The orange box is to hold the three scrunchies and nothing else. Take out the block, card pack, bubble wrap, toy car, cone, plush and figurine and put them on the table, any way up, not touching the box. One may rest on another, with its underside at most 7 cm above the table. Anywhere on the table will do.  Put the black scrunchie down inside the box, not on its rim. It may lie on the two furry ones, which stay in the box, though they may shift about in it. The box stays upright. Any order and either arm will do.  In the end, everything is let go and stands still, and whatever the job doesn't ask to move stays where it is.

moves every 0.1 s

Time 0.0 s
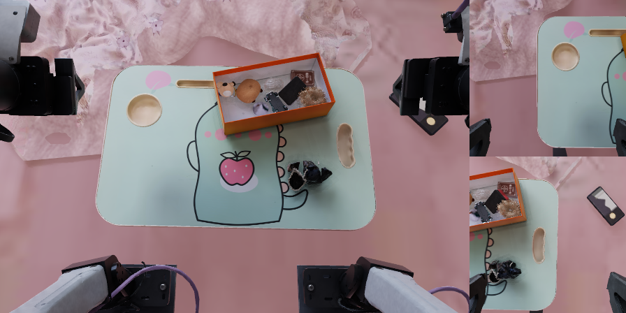C573 R566607312503589545600496500090 L429608308502590544600498498090

R491506505500496499482
R482512509500493499482
R473519514499489498490
R468521518500487497500
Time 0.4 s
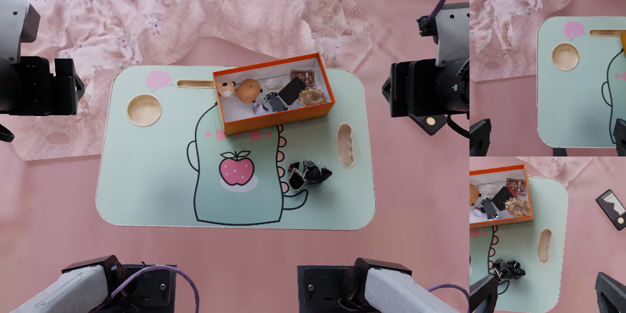C573 R560611314499590545599496509072 L429608308502590544600498498090

R471520519500488497500
R471521521500489497500
R471521522501488497500
R468522522501487496500
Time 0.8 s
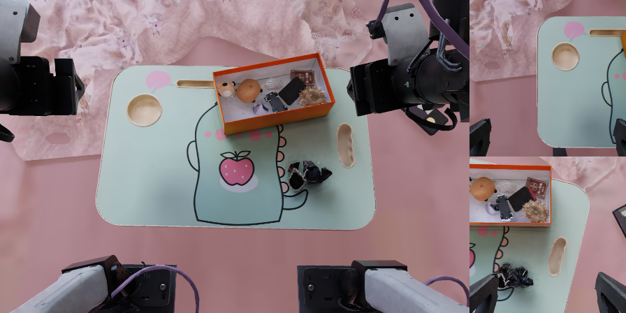C573 R550617319496590543598494521072 L429608308502590544600498498090

R467523522501487496500
R467523523501486496500
R467523523501486496500
R467523522501486496500
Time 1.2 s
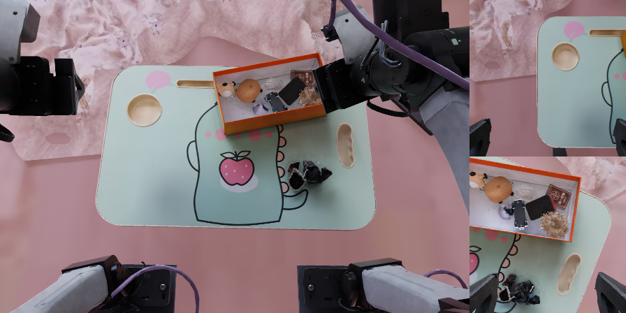C573 R537626326491591541593492537072 L429608308502590544600498498090

R466523522501485496500
R466523521501485496500
R466524521501485496500
R465523521502484496500
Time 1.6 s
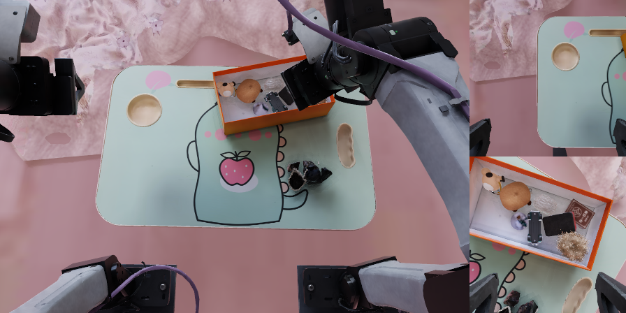C573 R526634331488591539586490551072 L429608308502590544600498498090

R464522522502484496500
R464521522502484496500
R464519523502484497500
R464517524503484497500
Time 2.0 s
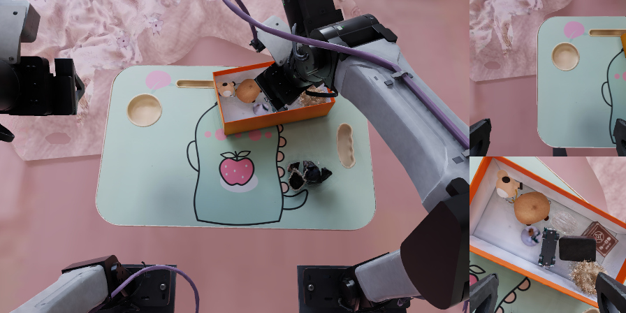C573 R515643336486592535576488563072 L429608308502590544600498498090

R474509518503488498500
R478511515503490499500
R481512512503491499500
R480514512502491499500
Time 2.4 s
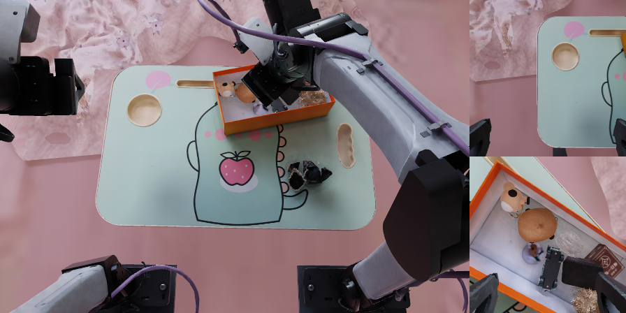C573 R510648340484592535570485570072 L429608308502590544600498498090

R480515510501491499500
R482511509501492499500
R486507507502494500500
R488506506502495501500
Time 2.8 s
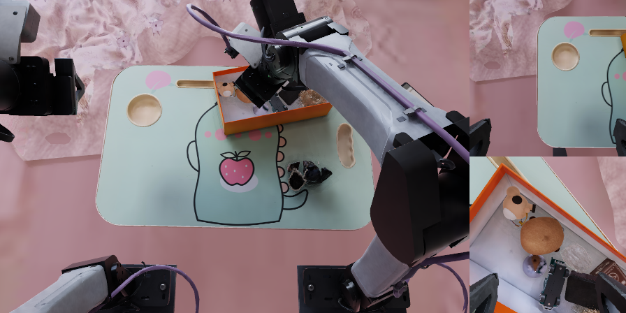C573 R506653342484592535566484573072 L429608308502590544600498498090

R490506504501496501500
R491510502
R491513500
R491514499
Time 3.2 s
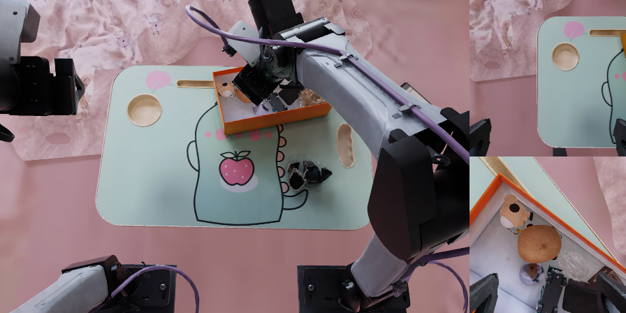C573 R505654344483591537566483573072 L429608308502590544600498498090

R492512498
R494511496
R495509496
R495509495498498500500
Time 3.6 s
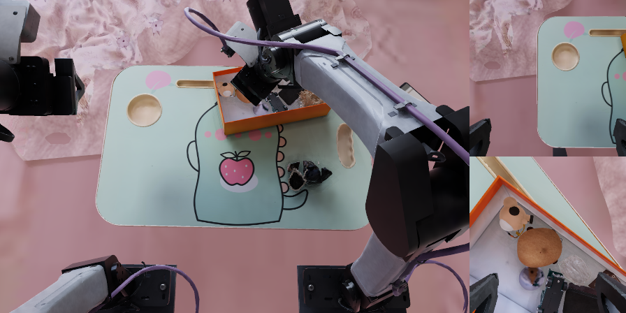C573 R504654344483591537566483573072 L429608308502590544600498498090

R495508495498498500500
R495508495497498500500
R495507495497498500500
R495507495497498500500
R495507495497498500500
R495507495497498500500
R495507495497498500500
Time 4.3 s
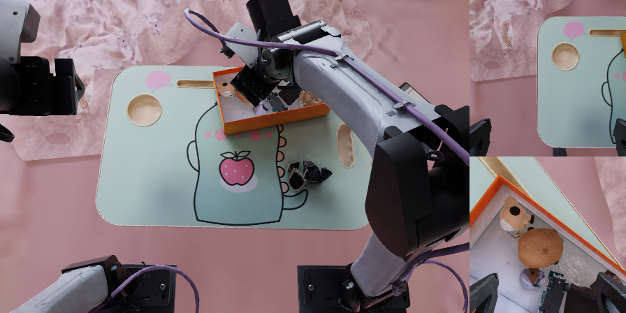C573 R504655344482591537566483574072 L429608308502590544600498498090

R496506496
R498503497
R499501498
hold
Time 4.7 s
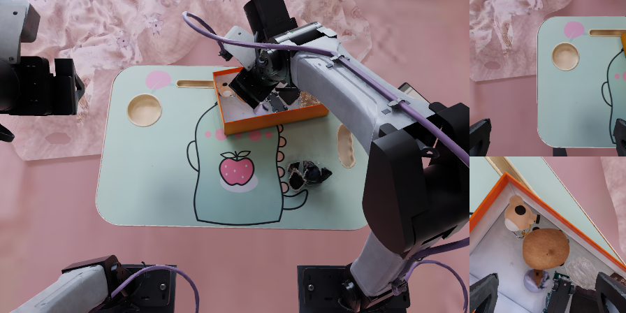C573 R503657343482592535565485575072 L429608308502590544600498498090

hold
R499510501
R498521504
R497532507501500499500
R497536507
R497525507
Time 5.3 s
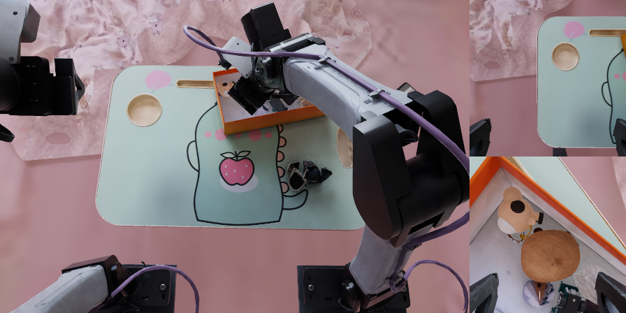C573 R502667344483593532564486575072 L429608308502590544600498498090

R497518509503500500500
R497513511504500500500
R499514508503500500500
R500516505
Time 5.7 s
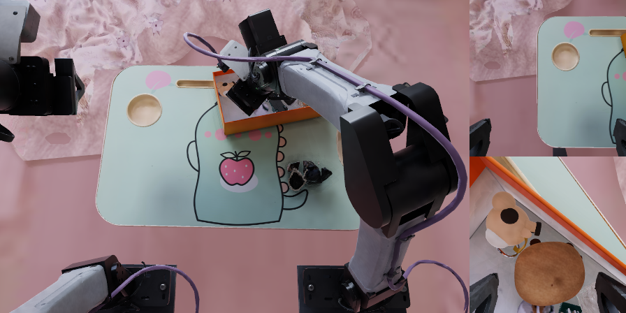C573 R501671346482592534564485575072 L429608308502590544600498498090

R501515503
R501512503
R501509503
R501509502
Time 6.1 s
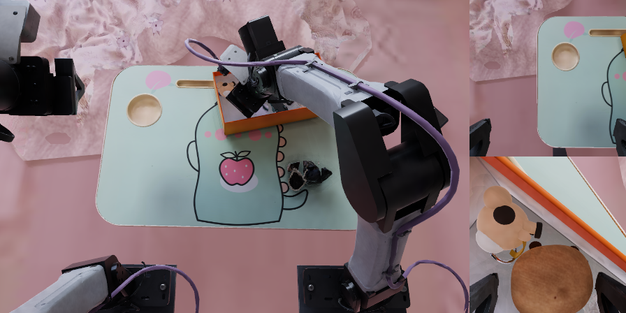C573 R501675346482592534564485575072 L429608308502590544600498498090

R501510502
R502510501
R502507502
R501502503
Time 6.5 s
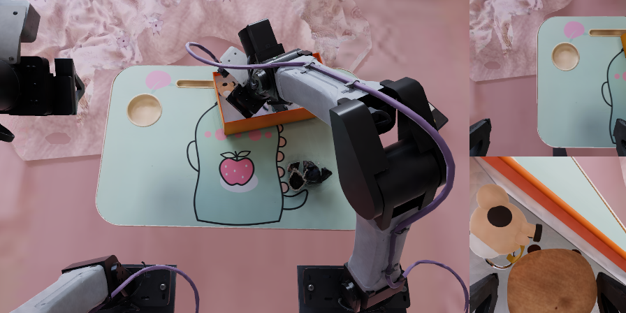C573 R501676346482592534564485575072 L429608308502590544600498498090

R501501502
R501501502
R501501502
R501501502
R501501502
R501500502
R501500502
R501499502
R501500502
R501499502
R501499502
R501499502
R501499502
R501499502
R501499502
R501499501501500500495
R501499501501500500495
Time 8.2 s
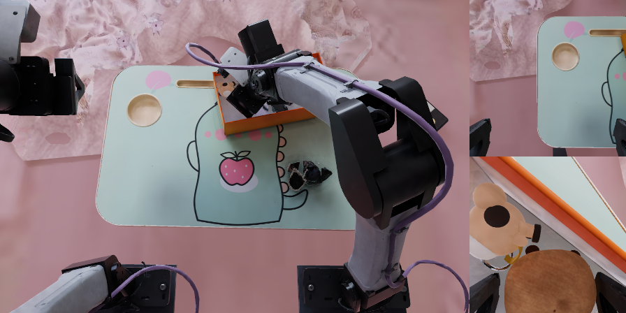C573 R501677347482592535564484575069 L429608308502590544600498498090

R500499501501500500492
R500499501500500500492
R500500500500500500492
R500499500500500501492
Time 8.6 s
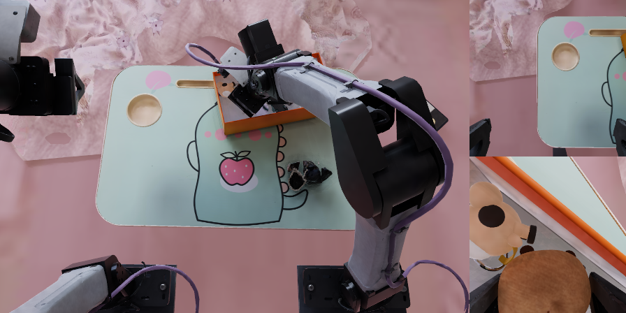C573 R501677347483592535564483575060 L429608308502590544600498498090

R500499500500500501492
R499499500500500501492
R500499500500500501492
R500499500500500501495
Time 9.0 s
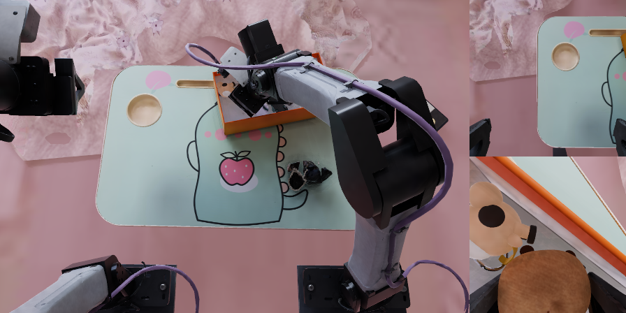C573 R501677347483592535564483575058 L429608308502590544600498498090

R500499500500500501506
R500491499
R500484498
R501469496
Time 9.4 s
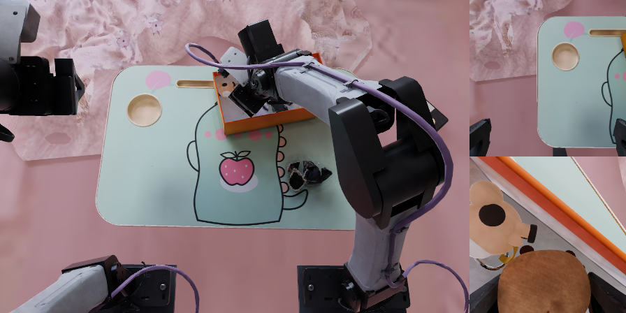C573 R502677347483592534564484575058 L429608308502590544600498498090

R501454494
R501434493502502501500
R501418492503503502500
R501421477503506502500
